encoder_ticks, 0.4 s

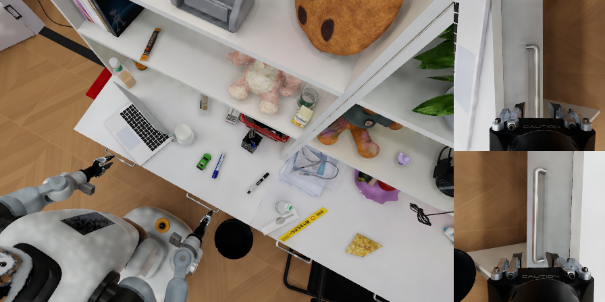R joints -115 59 21 120 -68 -21 -24, 261 -249 -54, 64 1 -77, 77 2 64, 41. L joints 122 -47 -28 -119 51 21 14, 251 324 -52, 65 2 -76, -76 -1 -65, 41. Camera 317 -306 1167, 21 11 -97, 49 -87 0
736,2715,2285,3419,1278,1813,1776,41,3436,1517,1731,696,2623,2289,2207,41

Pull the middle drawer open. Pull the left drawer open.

792,2729,2266,3366,1279,1825,1776,40,3368,1506,1768,747,2629,2281,2216,40
